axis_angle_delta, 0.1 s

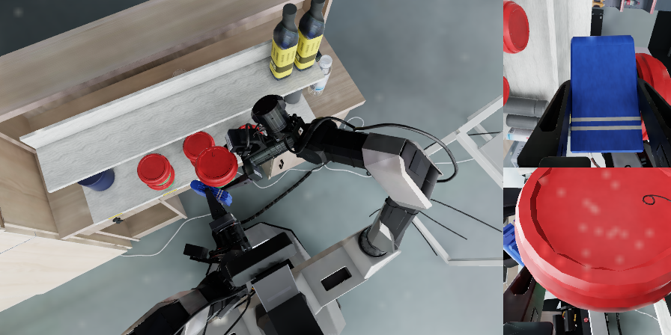R 310 -24 405, 9 92 -39, 97 -17 -16, 75. L 268 23 399, 100 -1 -9, 9 8 99, 49. Camera 99 14 1117, 25 -14 -96, -48 -88 0

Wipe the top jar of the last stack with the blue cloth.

right position: -0.1 0.0 0.2; rotation: 0.28 -0.09 0.96 0.8; gripper: 5.8
left position: 1.0 1.1 -0.2; rotation: -0.04 0.00 -1.00 9.8; gripper: 3.2
